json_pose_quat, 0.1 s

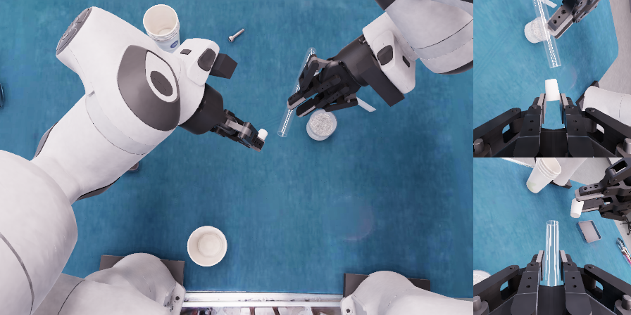R 364 -40 163, -41 68 -61, 29 73 62, 18. L 282 50 192, -17 -65 -74, -36 -66 66, 18. Camera 122 57 850, 19 2 -98, 7 -100 0
{"right": {"position": [0.364, -0.040, 0.163], "rotation": [0.254, -0.058, -0.894, -0.363], "gripper": 0.018}, "left": {"position": [0.282, 0.050, 0.192], "rotation": [0.359, 0.912, -0.201, -0.014], "gripper": 0.018}}

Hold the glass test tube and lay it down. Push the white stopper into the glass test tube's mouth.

{"right": {"position": [0.382, -0.009, 0.175], "rotation": [0.268, -0.039, -0.871, -0.409], "gripper": 0.000}, "left": {"position": [0.292, 0.045, 0.191], "rotation": [0.385, 0.915, -0.115, -0.049], "gripper": 0.000}}
